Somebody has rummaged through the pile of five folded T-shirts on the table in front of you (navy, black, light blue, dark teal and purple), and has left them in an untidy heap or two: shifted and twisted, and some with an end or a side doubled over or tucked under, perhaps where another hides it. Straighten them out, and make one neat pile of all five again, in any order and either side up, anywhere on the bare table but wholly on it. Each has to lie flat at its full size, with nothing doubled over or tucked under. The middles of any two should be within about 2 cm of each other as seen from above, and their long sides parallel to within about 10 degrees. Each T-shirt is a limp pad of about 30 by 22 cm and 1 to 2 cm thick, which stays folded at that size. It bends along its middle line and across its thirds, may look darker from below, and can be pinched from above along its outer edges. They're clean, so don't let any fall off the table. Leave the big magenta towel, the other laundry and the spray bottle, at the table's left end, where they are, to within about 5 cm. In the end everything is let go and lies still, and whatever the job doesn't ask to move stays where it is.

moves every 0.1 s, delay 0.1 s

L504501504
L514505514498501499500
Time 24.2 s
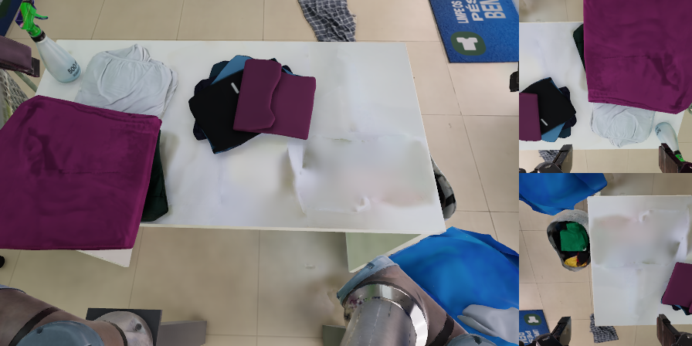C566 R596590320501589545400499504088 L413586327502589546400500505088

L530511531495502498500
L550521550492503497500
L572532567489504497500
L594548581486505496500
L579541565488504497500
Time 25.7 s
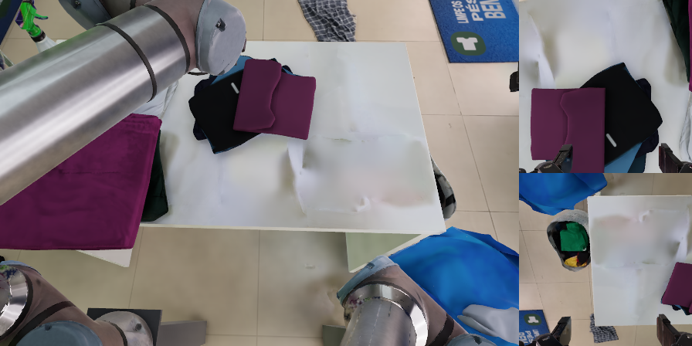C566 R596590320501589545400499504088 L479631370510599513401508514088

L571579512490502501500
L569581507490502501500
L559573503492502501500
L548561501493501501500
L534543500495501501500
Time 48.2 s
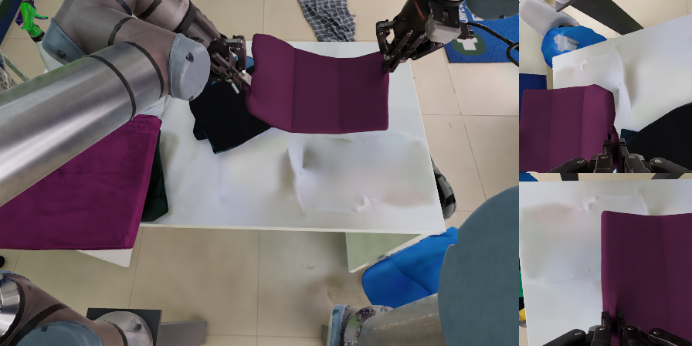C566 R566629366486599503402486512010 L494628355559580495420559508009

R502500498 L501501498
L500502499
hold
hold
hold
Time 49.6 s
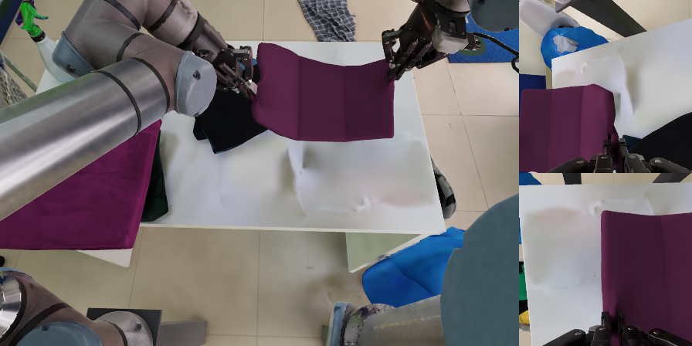C566 R569632362486599502402486512010 L497631351559581495420559508009

R511510491 L511510488
R511510491500499500491 L511510488
R511511491 L511511488
R512512490 L512512487
R512513489500498500491 L513513486500499500491
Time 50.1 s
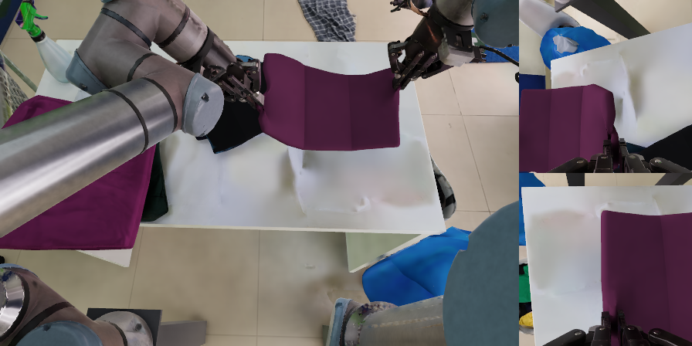C566 R573636359486599502402486511010 L500635347559581495420559507009

R513514488 L514514486
R513514488 L514514485
R513515488 L514514485
R510511491 L511511489
R510512491 L511511489500499500491
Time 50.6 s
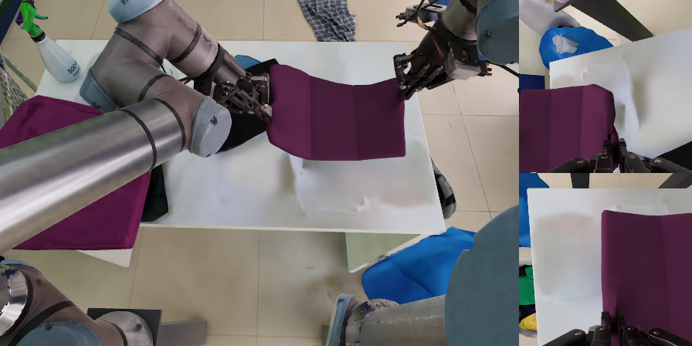C566 R576640356486599501401486510010 L504639343559581496419559506009

R510512491 L511512489
R511514490 L512514488
R512515490501499500491 L512515487
R512515489 L513516486500499500491
R513516489 L513516486
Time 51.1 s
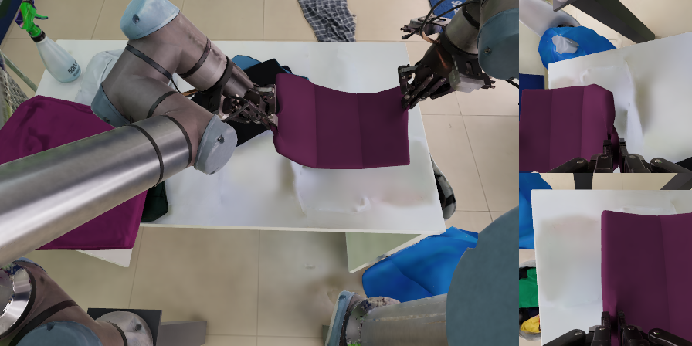C566 R579644353486599501401486509010 L507643340559581496419559506009

R513516489 L513517486
R510512492 L510513489
R510513492500499500491 L510514489500499500491
R509513492 L510515490
R510515491 L511516489
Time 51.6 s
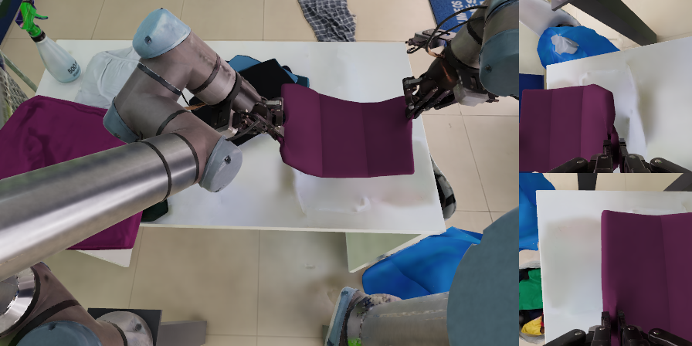C566 R583649350486599502401486509010 L511648336559581497419559505009

R511516491 L511517488
R512517490 L511518488500499500491
R512518490500499500491 L511519488
R512518490 L512519487
R509514492 L509515490
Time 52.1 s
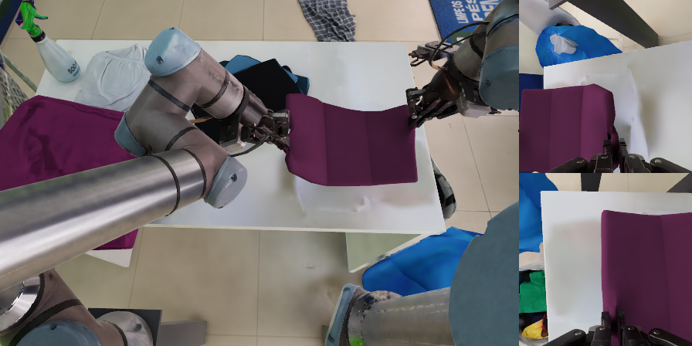C566 R586654347486599501401486508010 L514653333559581497419559505009

R509515493 L509515491
R509516493 L508516491499499500491
R509518493500499500491 L508518491
R510520492 L508520490
R510521492 L509521490
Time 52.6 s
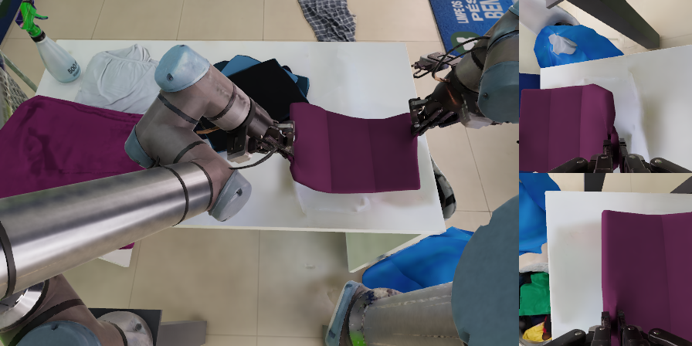C566 R589658345486599501401486507010 L517658330559581498419559504009

R510521492 L509521490
R509520492 L509520490
R508517494 L507517492
R506516495500499500491 L506516493
R505515497 L504515495
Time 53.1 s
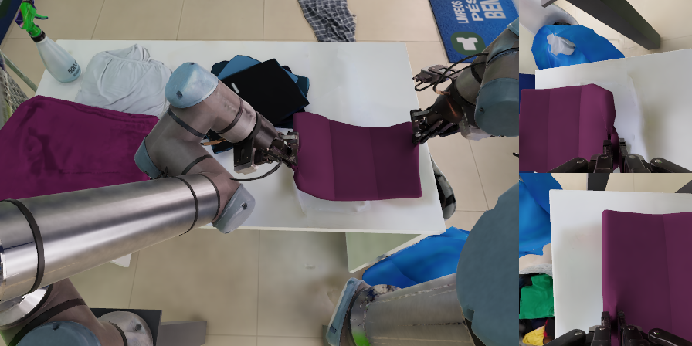C566 R592664342486599501401486507010 L519663327559581498419559503009

R504515497 L504515496500499500491
R503514498 L503514496
R503513498 L503513497
R502512498 L502512497
R502511498 L502511498
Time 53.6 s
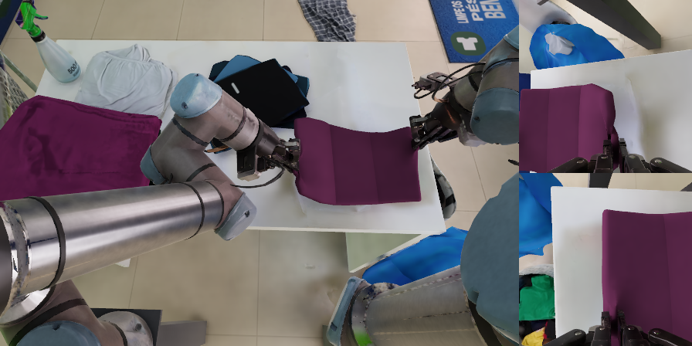C566 R593668341486599501401486506010 L520668326559581498419559503009

R502510499 L502510498
R502510499 L502509498
R502509499 L502509498
R501508499 L502508498
R501507499 L502507498
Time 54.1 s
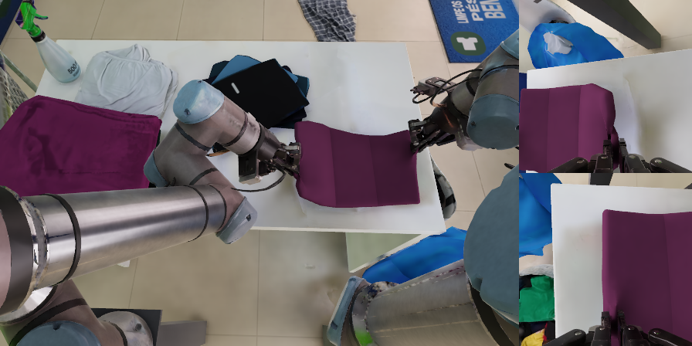C566 R593671341486599501401486506010 L520671326559581498419559503009

R501506499 L501506499
R501506499 L501506499
R501505500 L501505499
R501505500 L501505499
R501505500 L501505499
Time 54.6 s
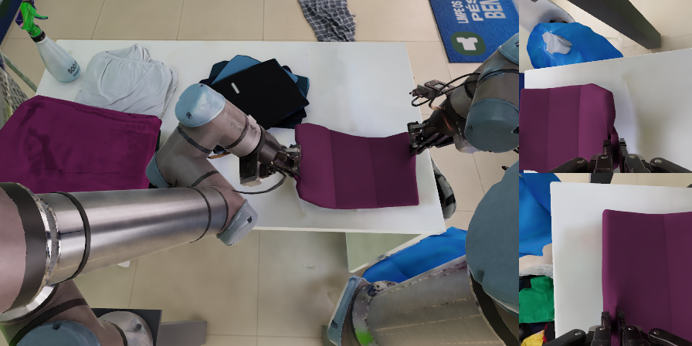C566 R593673341486599501401486506010 L521672325559581498419559503009

R501504500 L501505499
R501504499 L501505498
R501504499 L501504498
R501504499 L501504498
R501505500 L501504499
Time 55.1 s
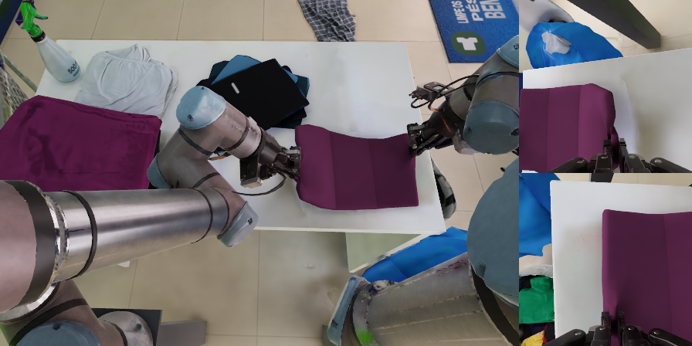C566 R594674340486599501401486506010 L521674325559581498419559503009

R501505500 L501504499
R501504500 L501504499
R501503500 L501503499
L501502499
hold
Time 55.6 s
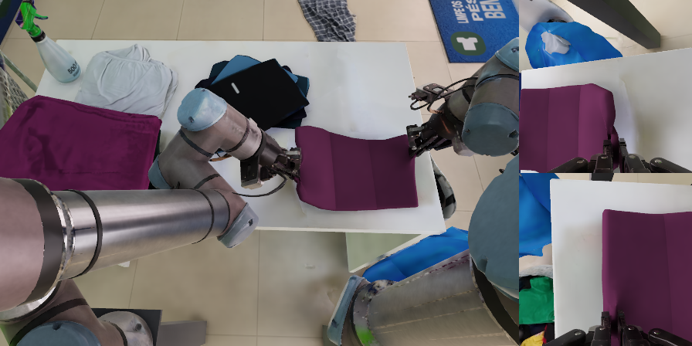C566 R594676340486599501401486506010 L521675325559581498419559503009

hold
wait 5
R499499500500500500523 L500500500500500500523
R499499500500500500523 L500500500500500500523
R499498500500500500523 L500499500500500500523
R499498500500500500523 L500498500500500500523
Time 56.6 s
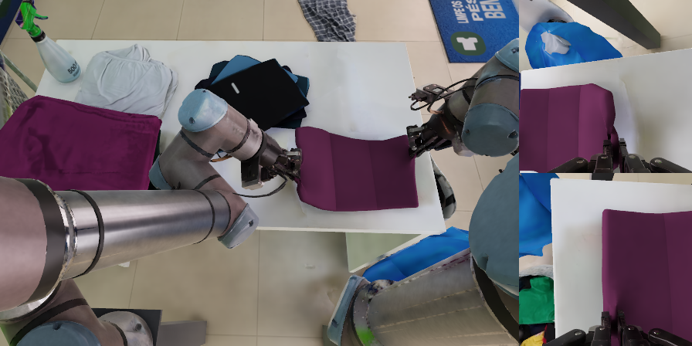C566 R594676340486599501401486506014 L521675325559581498419559503014

R494481504500499500515 L494481504500500500511
R488464508 L488464508
R473453518501494499500 L473452518499495506500
R459447527501489497500 L460446527498490511500
R448445534501484496500 L449445533496485517500
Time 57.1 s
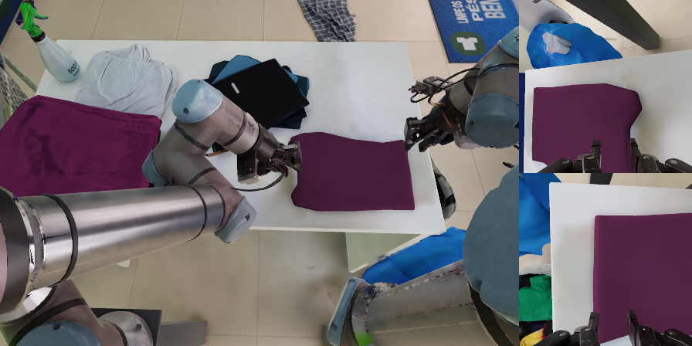C566 R591670342486599501401486504032 L518669326558582498418558501031

R441446539501481495500 L441446538495482521500
R453458531501484496500 L453458529496485517500
R451459532501483496500 L451458530496484518500
R449459533501482496500 L449457531496483518500
R444455537501480495500 L444454535495482520500
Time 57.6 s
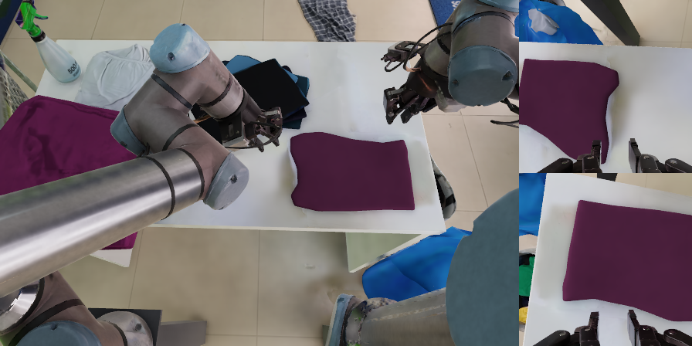C566 R576655352490600500401491488032 L504655336542591502410541485031

R439452540501479495500 L439450538495480522500
R436450541501478495500 L436448539494480523500
R450461532501483496500 L450458530496484518500
R450461532501483496500 L449458530496484518500
R448459533501482496500 L448457531496484519500
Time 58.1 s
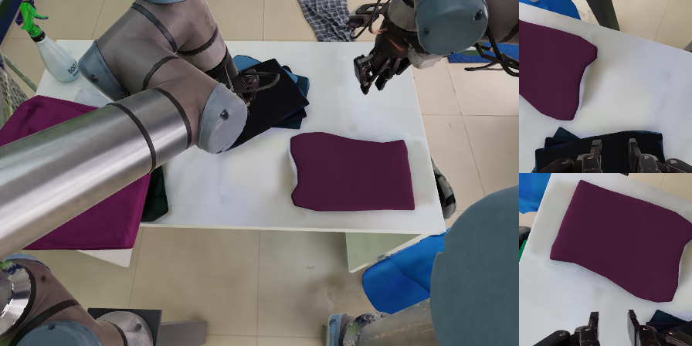C566 R559641364495600500406495468032 L487642347520598503408520466031

R444455537501481495500 L443453534495482521500
R455464529501484496500 L455463528496486517500
R468475520501489497500 L468473520497490512500
R481486511500493498500 L481484511498494507500
R490493506500497499500 L490491506499497503500
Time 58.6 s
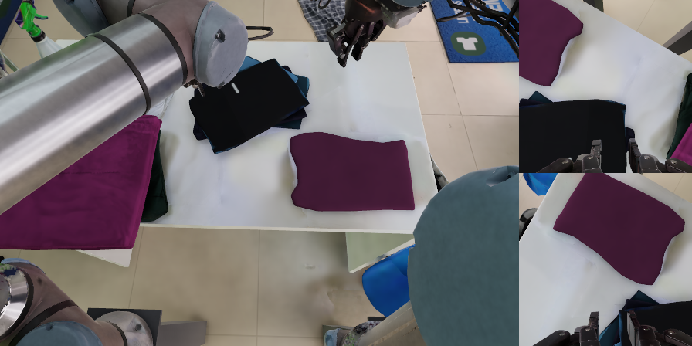C566 R546630373499600500412500453032 L474631355502600501412502452031

R495497503 L495496503
R498499501 L497498502
L499499502
hold
hold
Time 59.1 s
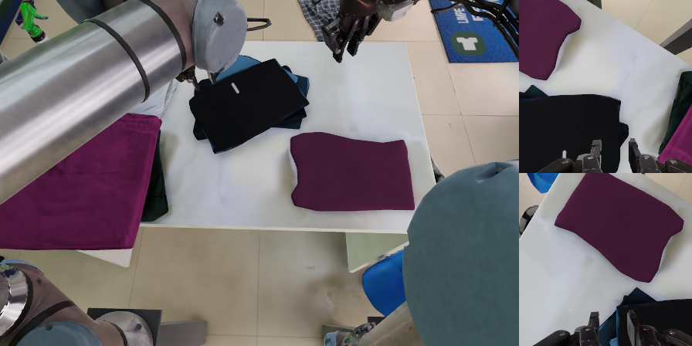C566 R544629374500600500413500451032 L472629356500600500413500450031

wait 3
L498513506
L489546522
L474589540499500501500
L458626550
L462609542
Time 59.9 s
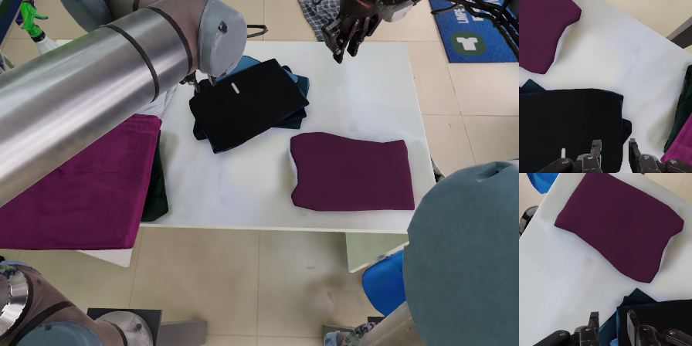C566 R544630374500600500413500451032 L470638361500600500413500450031

L454614536499500502500
L459594525
L469569516
L479545509
L488525504
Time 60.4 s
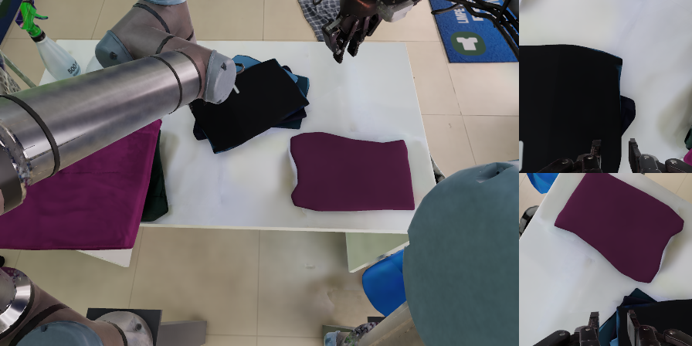C566 R544629374500600500413500451032 L458669372499600499413499450031

L493512502
L496506500
L498502500
hold
hold
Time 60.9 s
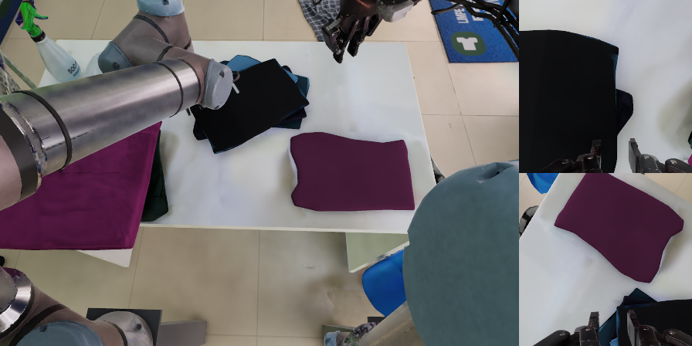C566 R544629374500600500413500451032 L456674373499600499413498450031

L501498500
L501498500
L501498500
L501498500
L501498501
L501498501
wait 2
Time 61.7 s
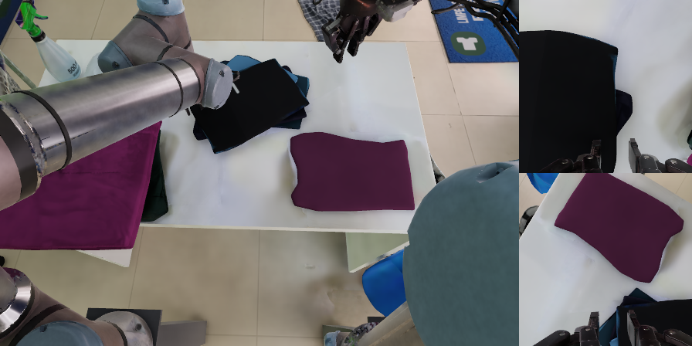C566 R544629374500600500413500451032 L456674373499600499413498450031

hold
R495512508
R484543525501500498500
R468584543502500496500
R454621554503500494500
R459606545502500495500
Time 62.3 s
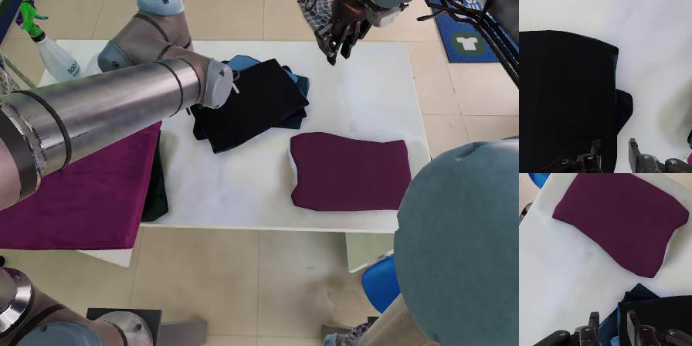C566 R541638379501600501413502451032 L456674373499600499413498450031

R456614539502500495500
R463596527502500496500
R473571518502500497500
R482547510
R490527504
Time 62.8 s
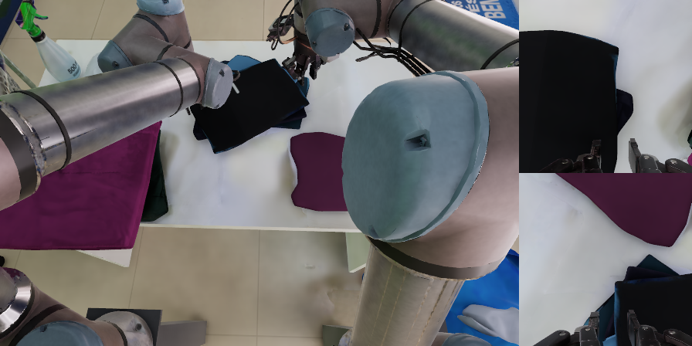C566 R529668391506600504413507451032 L456674373499600499413498450031

R495514501
R498508500
R500504499
hold
hold
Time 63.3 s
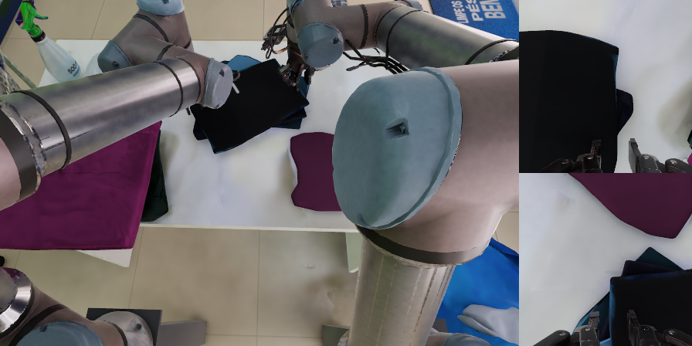C566 R527673391507600504413508451032 L456674373499600499413498450031

R501498500
R501498500
R501498500
R501498500
R500497501
R500497501
R500498501
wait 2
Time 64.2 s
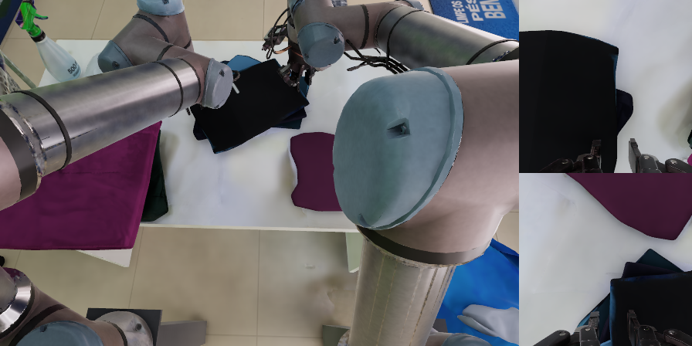C566 R527673391507600504413508451032 L456674373499600499413498450031

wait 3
R500502500 L500501500501500499500
R500503500 L500502500501500498500
R500504500499500501500 L500503500502500497500
R500504500 L500502500502500496500
R500505499 L500502500503500496500
R500506499 L500502501503500495500
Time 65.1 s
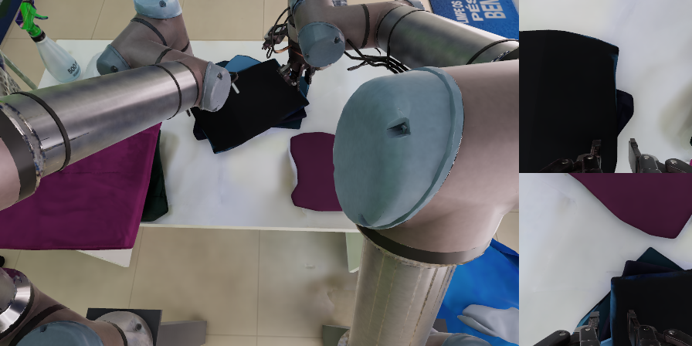C566 R527673392506600504413508451032 L456675373501600500413501450031

R500506499 L501502501503500495500
R500506499 L501502501503500496500
R500506499 L501502501502500497500
R500506499 L500502501
R500506499 L500502500
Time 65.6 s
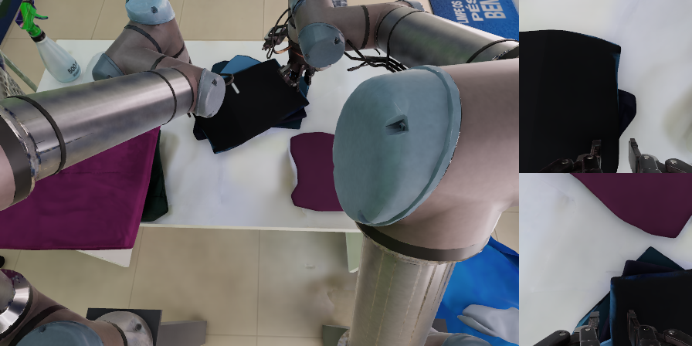C566 R527674392506600504413507451032 L456676373505600503413506450031

R500506499 L500502500
R500507499 L500502500
R500507498 L500503500
R500507498 L500504500
R500507498 L500504500
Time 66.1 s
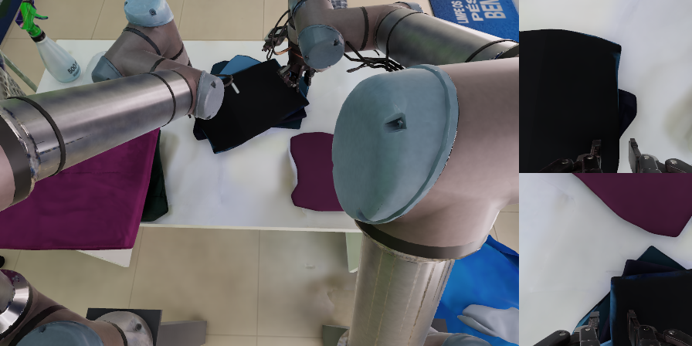C566 R527675392506600504413507451032 L456676373506600503413506450031

R500506498 L500504501
R500507498 L501504501
R500507498 L501504501
R500506498 L501503500
R500506498 L500503500
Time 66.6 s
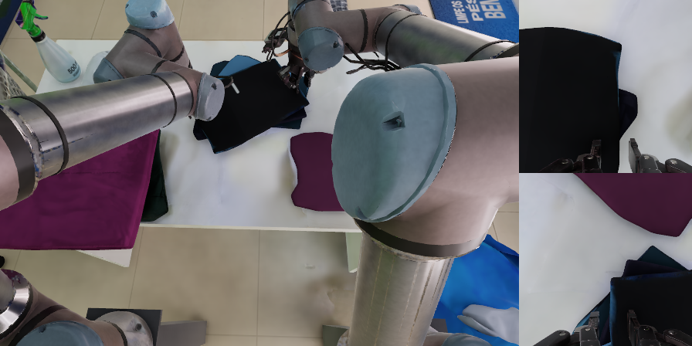C566 R527676392506600504413507451032 L456678373506600503413506450031

R500507498 L500503500
R500507498 L500504500
R500506499 L500504500
R500506499 L501504500
R500506499 L501504500
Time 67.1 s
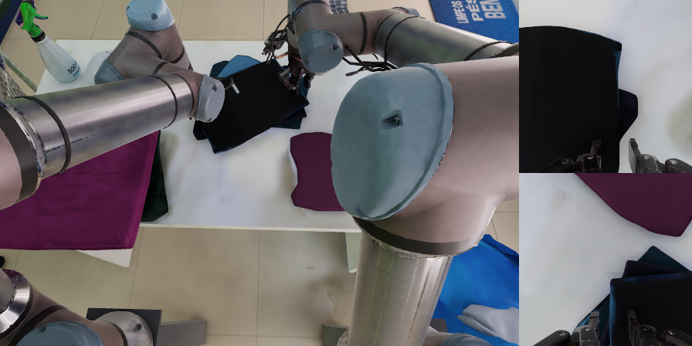C566 R527677392506600504413507451032 L456679373506600503413506450031

R500506499 L501504500
R500505499 L501503500
R500505499 L500503500
R500505499 L500504500
R500506499 L500504500
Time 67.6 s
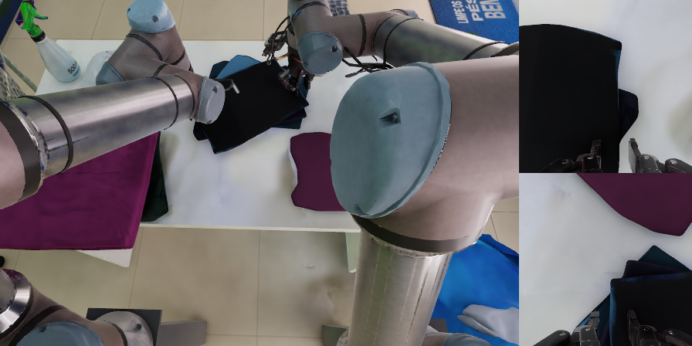C566 R527678392506600504413507451032 L456680373506600503413507450031

R500500500 L500500500
L500500500
hold
R500498499
R500498500
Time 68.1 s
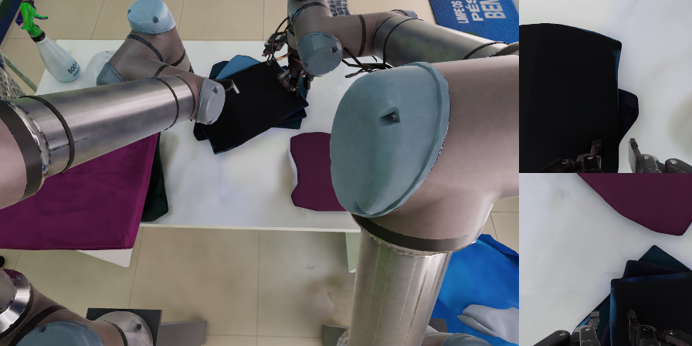C566 R527679392506600504413507451032 L456680373506600503413507450031

L500500500
L500501500
L501502501
L501503501
L501504501
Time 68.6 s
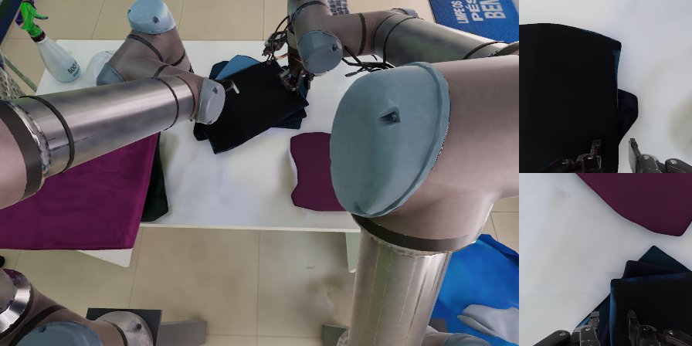C566 R527678392506600503413507451032 L456680373506600503413506450031

L501504501
L501504500
L500500500
hold
hold
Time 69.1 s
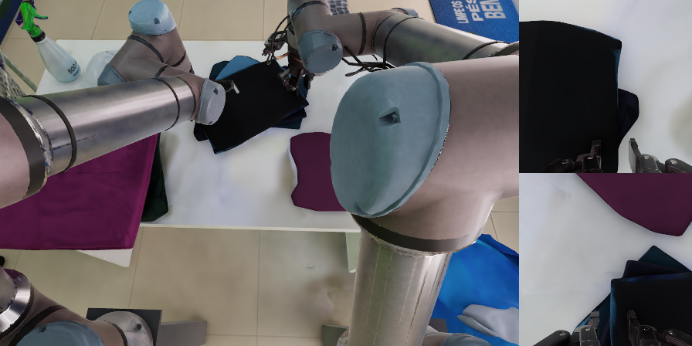C566 R527678392506600503413507451032 L456681373506600503413507450031

hold
R500500500500500500468 L500499500500500500469
R500499499500500500468 L500499500500500500469
R500499499500500500468 L500499500500500500469
hold
R500500499500500500480 L500499501500500500484
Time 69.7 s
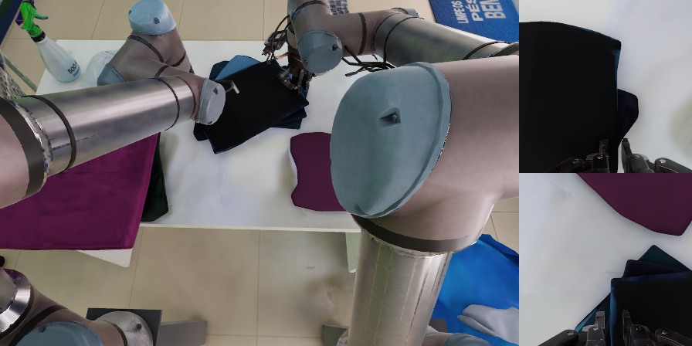C566 R527678392506600504413507451015 L456681373506600503413506450013

R502500500500500500491 L499500501500500500490
R502500500500500500491 L499500501500500500491
R502500500500500500491 L499500501500500500491
R502500500
R502500500
R502501500
R502501500
R502501501
R502501501
R501490500 L500488501
R501480500 L500476501
R499461499 L502454502
R497445499 L503436503
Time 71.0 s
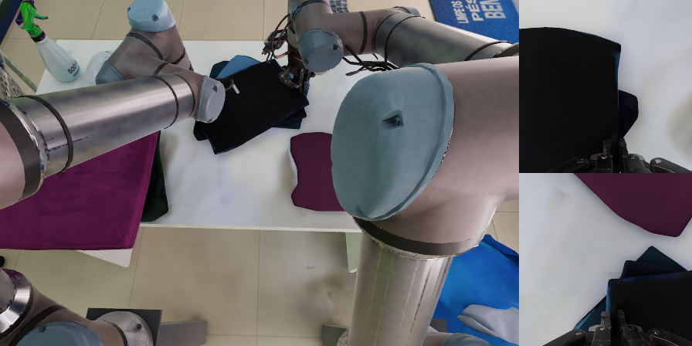C566 R527676391505600503413506451009 L456678373506600502413506451009

R510441487500503499492 L515433497501502500491
R523442475500506499492 L526436491501505500491
R537445464500508499492 L537442485500508500491
R547449456500510500492 L543447481500510500491
R551452452500511500492 L547450479500511500491
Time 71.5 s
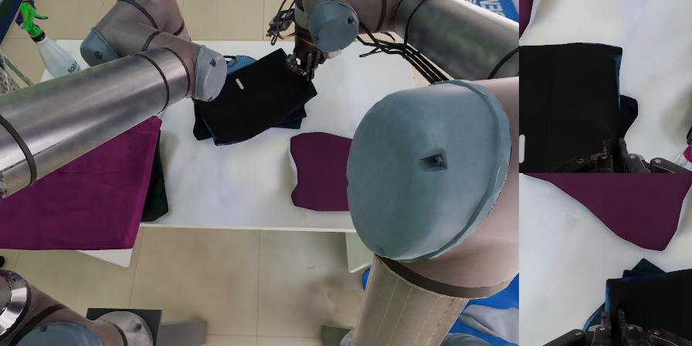C566 R531660387506600503412507454009 L461660371506600503412506454009

R552453450500511500492 L549452478500511500491
R553453449500511500492 L550452477500511500491
R552453448500511500492 L551453477500511500491
R552454448500512500492 L551453477500511500491
R552454448499512500492 L551453477500512500491
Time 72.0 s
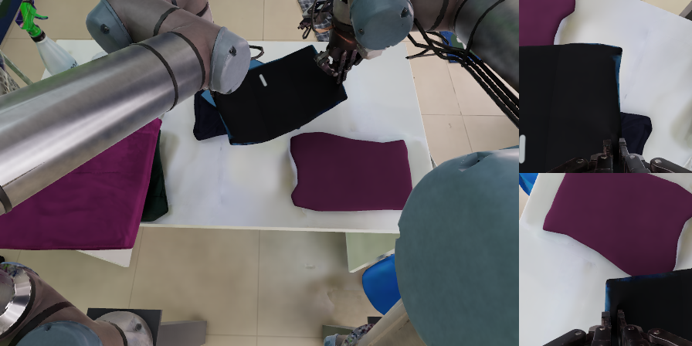C566 R547645372507600503407507464009 L475646364506600502407506464009

R540465460499509500492 L539464483501509500491
R527477472499506500492 L527475488501506500491
R515487484500503500492 L516486493501504500491
R508494492 L508493497
R504497496 L504496499
